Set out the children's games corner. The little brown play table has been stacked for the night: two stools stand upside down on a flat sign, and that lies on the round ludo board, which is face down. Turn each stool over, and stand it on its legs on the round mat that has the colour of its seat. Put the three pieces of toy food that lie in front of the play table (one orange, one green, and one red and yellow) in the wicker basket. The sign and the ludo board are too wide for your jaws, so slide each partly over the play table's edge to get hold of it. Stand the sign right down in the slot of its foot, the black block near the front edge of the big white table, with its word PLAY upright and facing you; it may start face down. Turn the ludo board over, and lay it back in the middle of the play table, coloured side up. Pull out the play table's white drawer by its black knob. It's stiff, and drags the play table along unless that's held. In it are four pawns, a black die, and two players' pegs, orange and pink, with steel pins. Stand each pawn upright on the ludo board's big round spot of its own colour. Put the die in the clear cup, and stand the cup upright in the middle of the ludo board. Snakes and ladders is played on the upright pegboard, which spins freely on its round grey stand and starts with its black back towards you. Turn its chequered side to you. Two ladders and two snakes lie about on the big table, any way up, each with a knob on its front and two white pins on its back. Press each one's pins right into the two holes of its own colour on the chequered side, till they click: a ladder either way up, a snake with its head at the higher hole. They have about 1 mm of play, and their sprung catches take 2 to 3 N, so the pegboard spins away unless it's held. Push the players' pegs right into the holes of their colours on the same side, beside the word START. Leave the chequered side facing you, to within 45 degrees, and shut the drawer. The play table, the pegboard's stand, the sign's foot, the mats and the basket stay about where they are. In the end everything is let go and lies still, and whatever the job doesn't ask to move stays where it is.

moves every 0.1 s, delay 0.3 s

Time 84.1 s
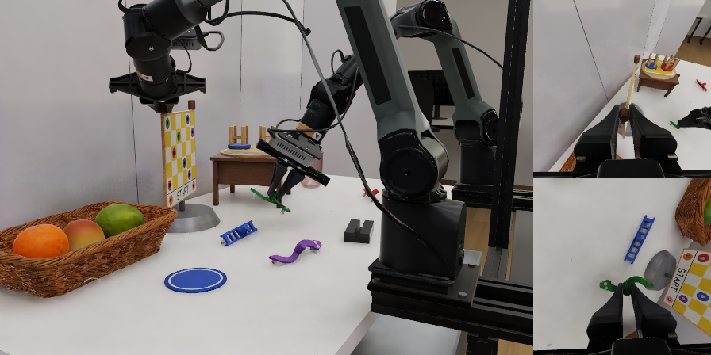C510 R502558492450587498414450491012 L451511482492549587600501509015

R484486485476515507490
R486487488479513506490
R489489491482511505490
R489489491481510505490
R487487490478512505490
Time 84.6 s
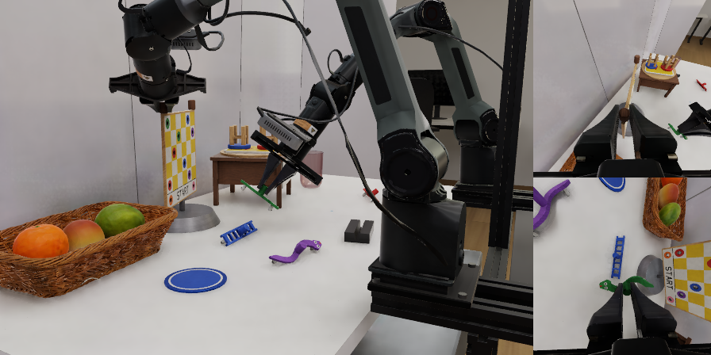C510 R497553485441579483420444522012 L451511482492549587600501509015

R487487490479511505490
R489489492482510504490
R488490492481510504490
R487489492478511504490
R485487492476512505490
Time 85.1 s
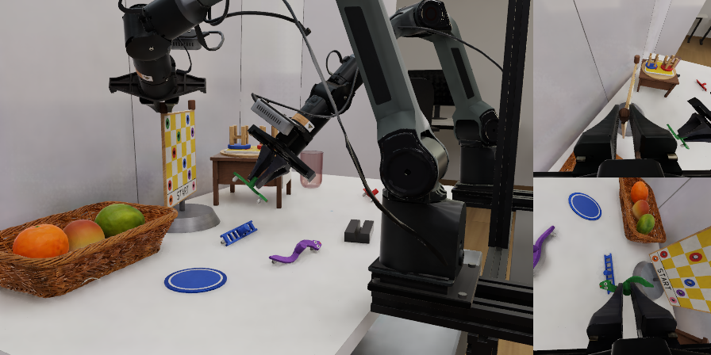C510 R492548480432569474429449549012 L451511482492549587600501509015

R484488492475513504490
R484488494475513505490
R483487495475514505490
R482485497476514506490
R482485498476514507490
